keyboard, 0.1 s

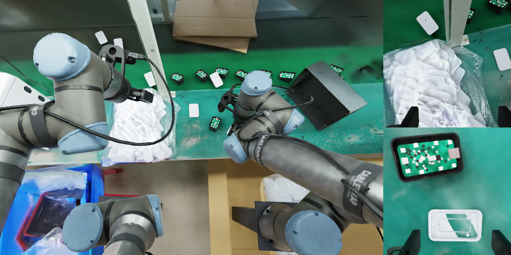R 174 730 294, 0 100 -1, 53 1 85, 80. L -196 510 312, 7 94 34, 98 0 -20, 88. Camera 765, -2 93 37, 100 2 0

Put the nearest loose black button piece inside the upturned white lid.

R> a5 r8 w1 e2 x39 L> x1
